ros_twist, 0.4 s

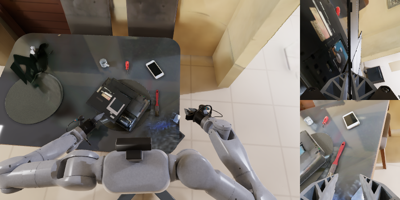R 321 -268 179, 68 42 -61, 22 -90 -37, 28. L 333 223 93, 71 -66 -24, -8 -41 91, 3. Camera -38 -47 1188, 39 -1 -92, -3 -100 0

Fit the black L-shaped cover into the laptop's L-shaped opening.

right_twist: {linear: {x: 0.051, y: 0.194, z: 0.014}, angular: {x: 0.42, y: 0.31, z: -0.18}}
right_gripper: {position: 0.028}
left_twist: {linear: {x: 0.037, y: 0.004, z: 0.065}, angular: {x: 0.93, y: -0.89, z: 0.12}}
left_gripper: {position: 0.000}
